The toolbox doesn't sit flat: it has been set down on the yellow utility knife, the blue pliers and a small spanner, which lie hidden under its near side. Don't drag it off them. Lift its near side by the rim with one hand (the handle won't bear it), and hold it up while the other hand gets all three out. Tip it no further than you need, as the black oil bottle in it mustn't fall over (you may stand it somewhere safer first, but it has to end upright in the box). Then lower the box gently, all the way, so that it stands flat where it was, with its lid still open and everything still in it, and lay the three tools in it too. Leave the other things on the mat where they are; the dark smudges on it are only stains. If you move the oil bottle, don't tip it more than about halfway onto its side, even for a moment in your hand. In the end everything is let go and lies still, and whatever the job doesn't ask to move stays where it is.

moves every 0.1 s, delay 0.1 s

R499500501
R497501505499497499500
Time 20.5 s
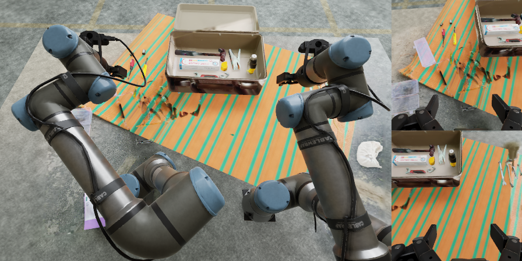C562 R584657382501588547600501496087 L414655390500588548600503495088

R493502511498493498500
R489504518496488497500
R486505523495485496500
R483508528494482496500
R480511533494480495500
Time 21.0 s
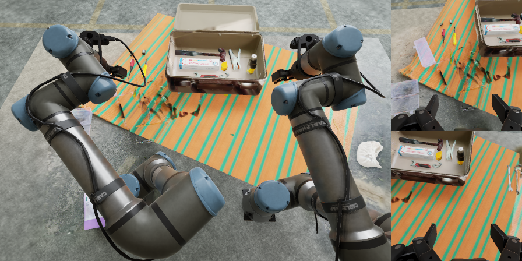C562 R579660390497591541599496514087 L414655390500588548600503495088

R478515537494477496500
R476518541494475496500
R475521544493473497500
R475525546493472497500
R475530547494471498500
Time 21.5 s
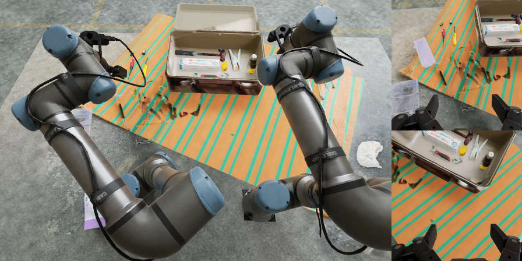C562 R568668409489595528585495552087 L414655390500588548600503495088

R475534547494471499500
R476537547495471501500
R477540546495471502500
R479544544496471503500
R480545542497472503500
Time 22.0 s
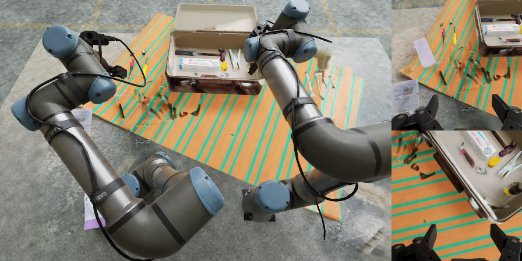C562 R557688432477597511549502587087 L414655390500588548600503495088

R482545538498474504500
R484544535498477504500
R486542531498479505500
R488539527499481505500
R490535522499484505500
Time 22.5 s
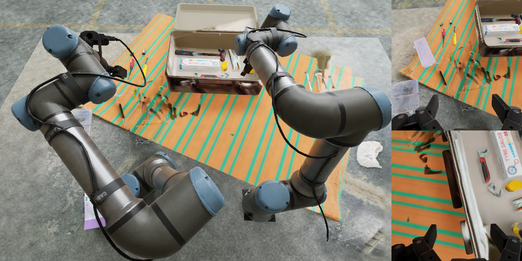C562 R551706445469595499518507598087 L414655390500588548600503495088

R492529517500487504500
R495522513500491503500
R497514507500494502500
R499506504
hold
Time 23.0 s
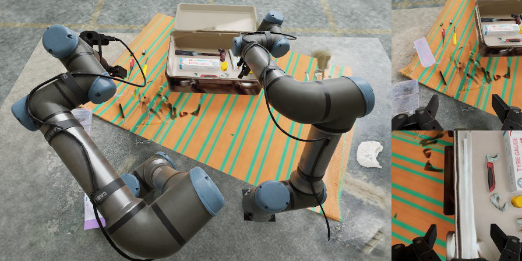C562 R549715450465594495504507600087 L414655390500588548600503495088

hold
hold
hold
R500506499500500500460
R499512497500500500460
R499516496501500500460
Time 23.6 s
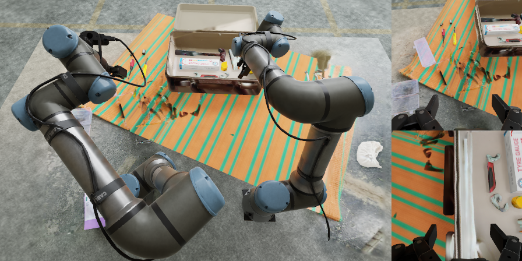C562 R549716450465594495504507600071 L414655390500588548600503495088

R498517496501500500475
R499511497500500499490
R499510497
R499512497
R498517496
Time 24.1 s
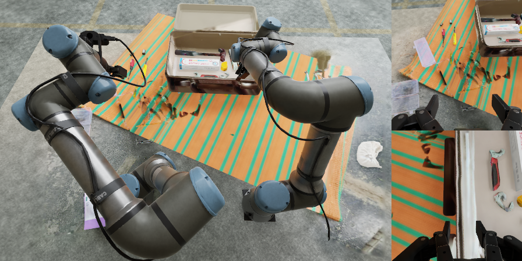C562 R548722448466594495504507600046 L414655390500588548600503495088

R498517496501500500500
R498512497
R499508498
R499504499
R500504499
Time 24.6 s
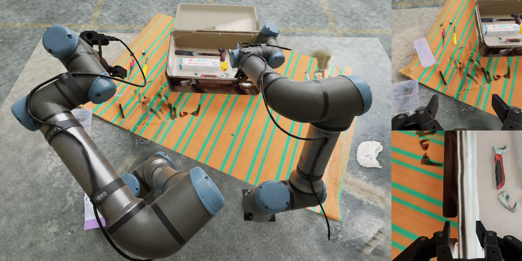C562 R548727447466594496504506600046 L414655390500588548600503495088

R500503500
R500502500500500500460
R500501500500500500460
R499501500500500500460
R499501500500500500469
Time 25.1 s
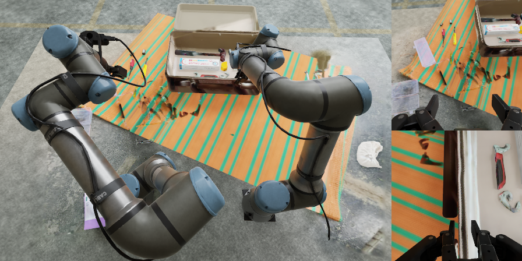C562 R548728447466594495504506600016 L414655390500588548600503495088

R500500500500500500484
R500500500500500500484
R500500500500500500484
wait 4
R500496501499500500490
R500492503498500500490
R500487504496500500490
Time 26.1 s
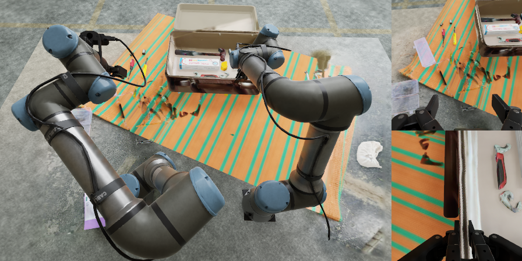C562 R548727448466594494504507600016 L414655390500588548600503495088

R500486505496500500490
R501483506496500501490
R500481508496500501490
R500481508496500501490
R500482508496500500490
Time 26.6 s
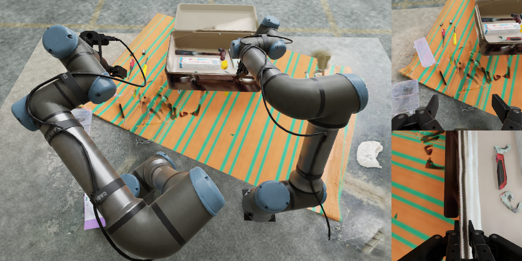C562 R548720450466593487504515599016 L414655390500588548600503495088

R500484507497500500490
R500485507497500500490
R499491504
R499494503
R499497501
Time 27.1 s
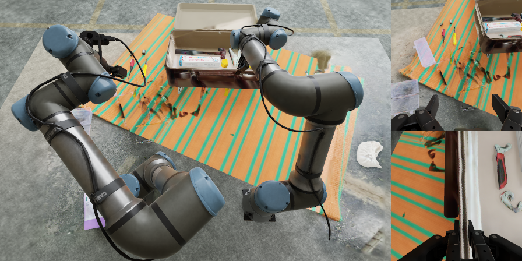C562 R548716452466592483504519598016 L414655390500588548600503495088

R499497501
R499497501
R499497501
R499497501
R499497501
R499497501 L500501501
R499497501 L498503505
R499497501 L496506512500500501500
R499497501 L494511519500500502500
R499497501 L495515525500500503500
R499497501 L495519530500500503500
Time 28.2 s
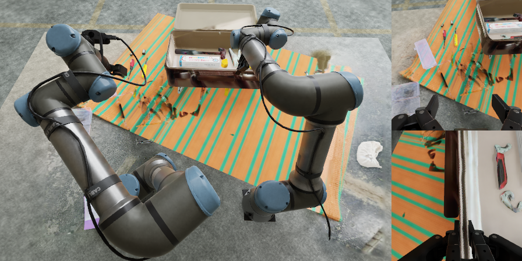C562 R548716452466592483504519598015 L412658396498587549600505495088

R499497501 L497522536501500503500
R499497501 L500526541502500503500
R499497501 L505530545502500504500
R499497501 L511533548503499504500
R499497501 L517537550504499504500
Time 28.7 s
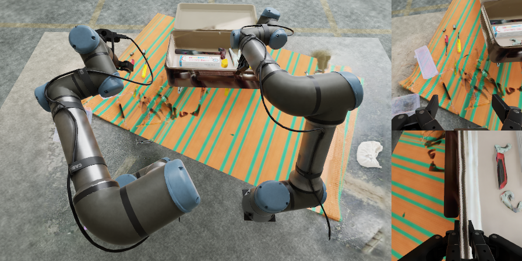C562 R548716452466592483504519598015 L413670414493586551599511495088

R499497501 L525540549505499503500
R499497501 L532543548505500503500
R499497501 L540544545506499503500
R499497501 L546546541507499502500
R499497501 L552547535508499502500
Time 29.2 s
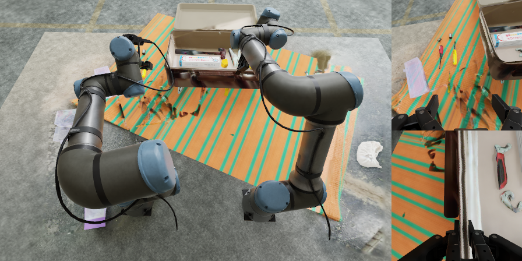C562 R548716452466592483504519598015 L429689436488580559599516498088

R499497501 L557547528509499501500
R499497501 L561546520509499500500
R499497501 L563545512510499498500
R499497501 L563543505510500498500
R499497501 L562541498510500497500
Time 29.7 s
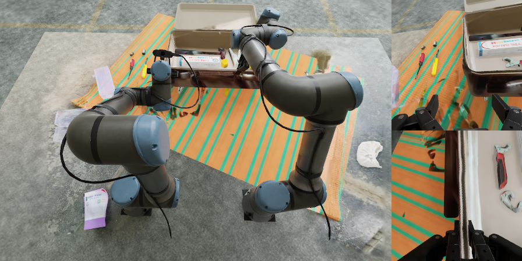C562 R548716452466592483504519598015 L456709444488570570599515502088

R499497501 L560537491509500496500
R499497501 L556535485509499495500
R499497501 L552531481509500495500
R499497501 L546528479508500496500
R499497501 L540524478507500496500
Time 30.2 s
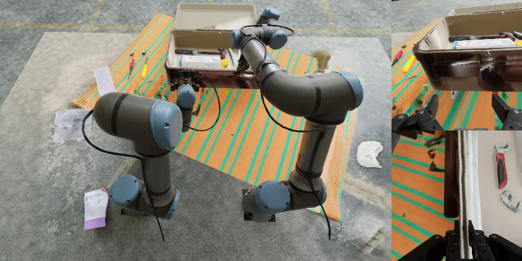C562 R548716452466592483504519598015 L481724437493560580600507503088

R499497501 L534521478506500496500
R499497501 L527517479505500495500
R499497501 L521513482504500496500
R499497501 L515509487503500497500
R499497501 L509506492
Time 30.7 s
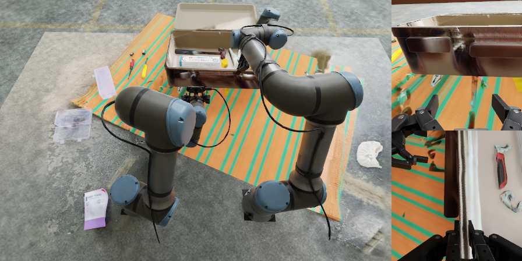C562 R548716452466592483504519598015 L493731428497554584600501504088

R499497501 L504503497
R499497501
R499497501
R499497501
R499497501
R499497501
R499497501
R499497501
R499497501
R499497501 L507505508
R499497501 L525518526501498500500
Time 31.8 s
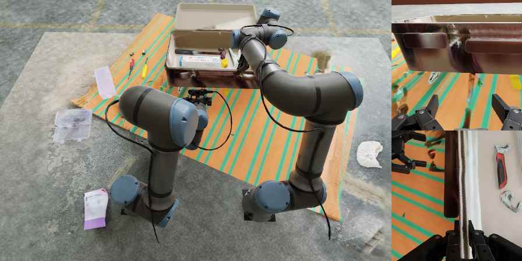C562 R548716452466592483504519598015 L495733428497554584600500504088

R499497501 L541531539502497500500
R499497501 L540532535502497500500
R499497501 L521519517
R499497501 L506506504
R499497501
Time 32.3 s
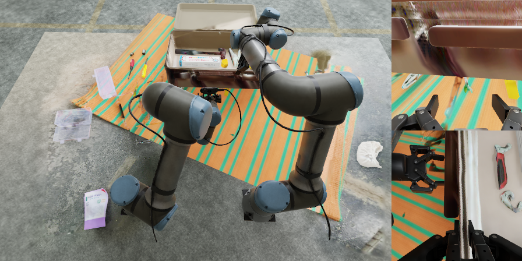C562 R548716452466592483504519598015 L507742439494552585600500507088

R499497501
R499497501
R499497501
R499497501
R499497501
R499497501
R499497501 L503511517
R499497501 L508535545
R499497501 L509547557
R499497501 L505534536
R499497501 L501512511
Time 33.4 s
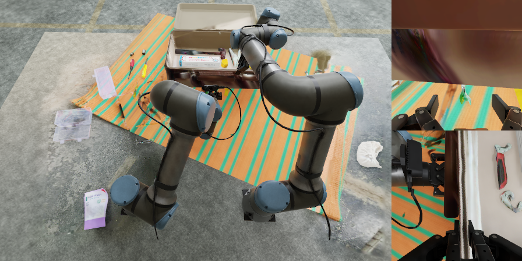C562 R548716452466592483504519598015 L510755454494552585600500507088

R499497501
R499497501
R499497501
R499497501
R499497501
R499497501
R499497501
R499497501 L500500501500500500463
R499497501 L500501502500500500463
R499497501 L500502502500500500463
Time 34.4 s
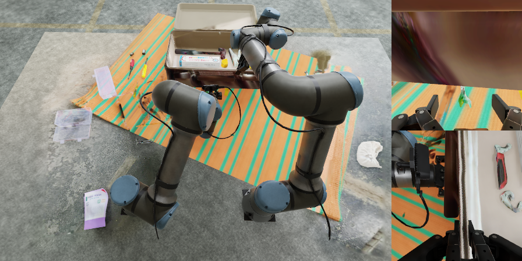C562 R548716452466592483504519598015 L510755454494552585600500507073

R499497501 L500503502499500500477
R499497501 L500502502499500500492
R499497501 L500502502
R499497501
R499497501 L500501501
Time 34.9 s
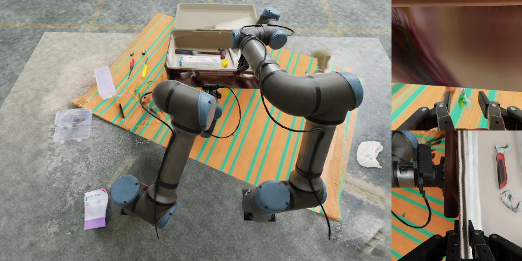C562 R548716452466592483504519598015 L510756455494552585600500507050

R499497501 L500502501
R499497501 L500502502
R499497501 L500502502
R499497501 L500502502
R499497501 L500503502499501500500
R499497501 L500502501
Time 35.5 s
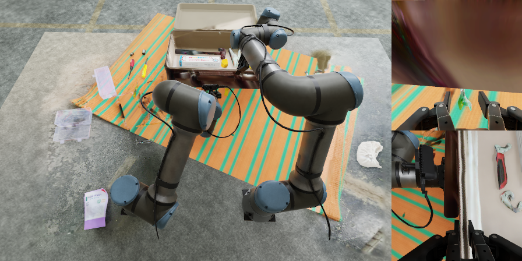C562 R548716452466592483504519598015 L511757456495553585600500506050

R499497501 L500502501
R499497501 L500501500
R499497501 L500502500
R499497501 L500502500
R499497501 L500503500
R499497501 L500500500
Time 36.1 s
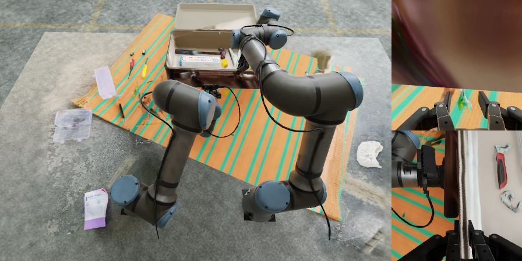C562 R548716452466592483504519598015 L511757456495553585600500506050

R499497501
R499497501 L500499500
R499497501
R499497501 L500499500500500500460
R499497501 L500499500500500500460
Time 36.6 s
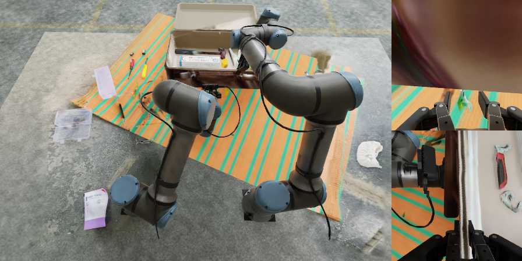C562 R548716452466592483504519598015 L511757457495553585600500506050

R499497501 L500499500500500500460
R499497501 L500500499500500500465
R499497501 L499501499500500500476
R499497501 L499501499500500500476
R499497501 L500501500500500500476
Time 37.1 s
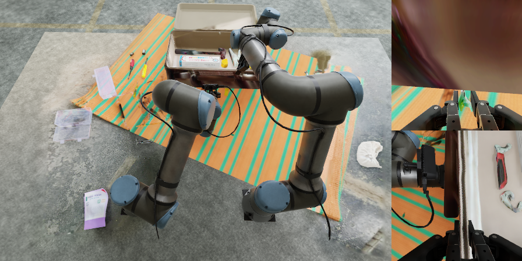C562 R548716452466592483504519598015 L511757456495553585600500506024

R499497501
R499497501
R499497501
R499497501
R499497501 L500500493
R499497501 L500499487
R499497501 L500499482
R499497501 L501498483
R499497501 L501498483
R499497501 L501497483
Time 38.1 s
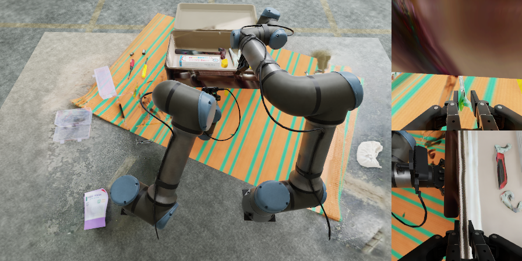C562 R548716452466592483504519598015 L510757449495553585600500506024

R499497501 L501496484
R499497501 L501496484
R499497501 L501497484
R499497501 L501498484
R499497501 L501497484
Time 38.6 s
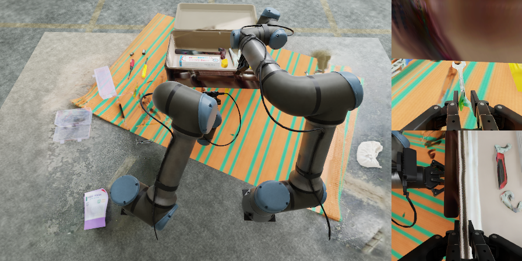C562 R548716452466592483504519598015 L510757443495553584600500506024

R499497501 L501497484
R499497501 L501497484
R499497501 L501497484
R499497501 L501497484
R499497501 L501497484
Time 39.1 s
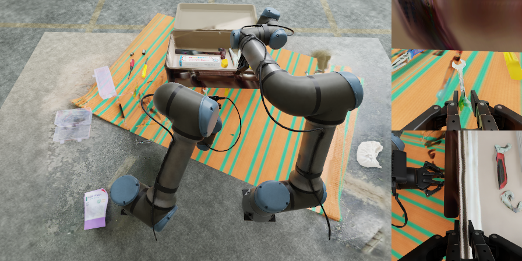C562 R548716452466592483504519598015 L510756435495553584600500506024

R499497501 L501498484
R499497501 L501497484
R499497501 L501497484
R499497501 L501497483
R499497501 L501498484
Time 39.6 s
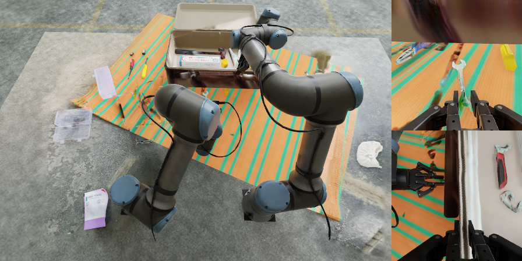C562 R548716452466592483504519598015 L510756428495553585600500506024

R499497501 L501498484
R499497501 L501497484
R499497501 L501497484
R499497501 L501497484
R499497501 L501498484
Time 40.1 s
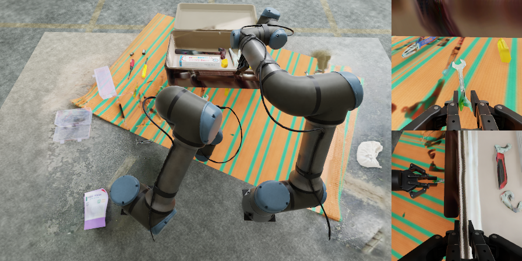C562 R548716452466592483504519598015 L510756421495553585600500506024

R499497501 L501497483
R499497501 L501497484
R499497501 L501498484
R499497501 L501499484
R499497501 L500499484
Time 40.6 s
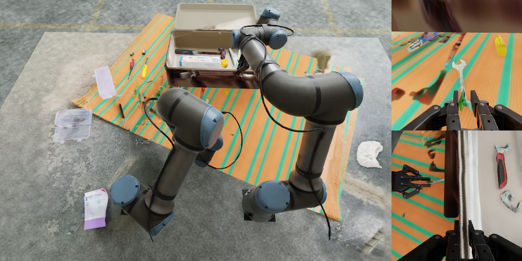C562 R548716452466592483504519598015 L510756413495553585600500506024

R499497501 L500499485
R499497501 L501499486
R499497501 L501499488
R499497501 L501499489
R499497501 L500499490
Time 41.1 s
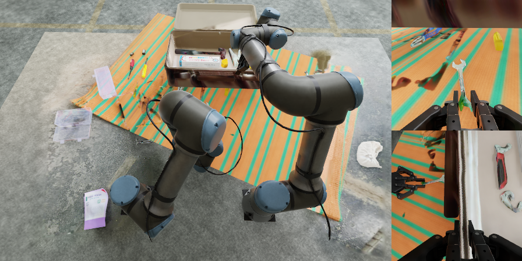C562 R548716452466592483504519598015 L510757407495553585600500506024

R499497501 L501499491
R499497501 L501498495501500500537
R499497501 L501498498500500500537
R499497501 L500498500500500500537
R499497501 L500499500500500499529
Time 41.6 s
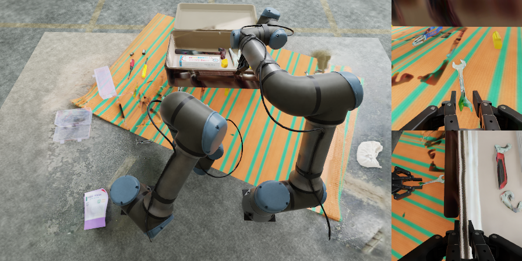C562 R548716452466592483504519598015 L510757405495553585600501506043

R499497501 L500499500501500499517
R499497501 L500499500501500499505
R499497501
R499497501
R499497501
